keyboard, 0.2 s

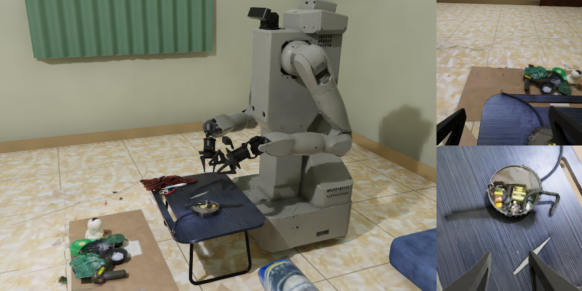R -45 775 1774, -1 85 -53, -100 1 4, 40. L -13 659 1536, -87 35 -34, -37 -1 93, 89. Camera 930, 0 34 94, 100 0 0

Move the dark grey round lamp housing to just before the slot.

R> d14 f29 s28 i5 q9 j1 x11
